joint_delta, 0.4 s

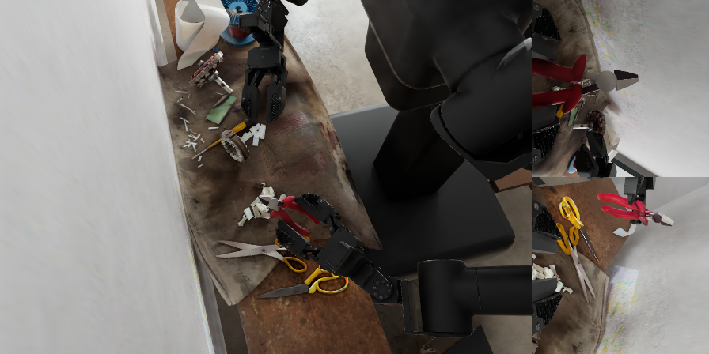R joints 33 -59 20 -119 -39 -7 28, 228 -91 174, 33 89 -31, 85 -42 -32, 26. L joints 55 45 10 -123 41 -2 -41, 233 166 209, 47 -84 -28, -75 -55 36, 46. Camera 357 449 1043, -10 -41 -91, -97 25 0

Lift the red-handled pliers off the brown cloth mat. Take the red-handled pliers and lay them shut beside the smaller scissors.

R588368397320367707240506 L635495675376566722686455
